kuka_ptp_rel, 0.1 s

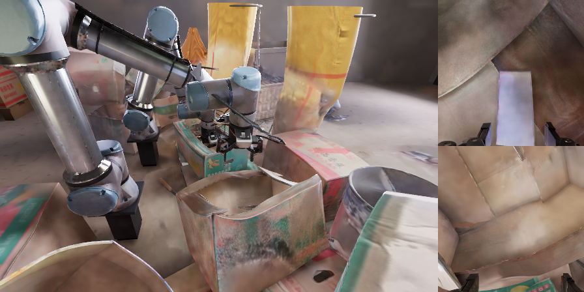R joints -81 -88 -120 -61 101 -75, 448 -260 361, 1 20 -98, -100 9 1, 88. L joints -82 -114 -145 -12 95 110, 353 187 108, -4 7 -100, 98 -19 -5, 60. Camera 328 -871 803, 7 85 -53, 100 -9 0

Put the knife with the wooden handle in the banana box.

L: PTP_REL {A1 0.38, A2 5.02, A3 0.37, A4 -5.34, A5 -0.63, A6 1.22}
L: GRIP(60.2)
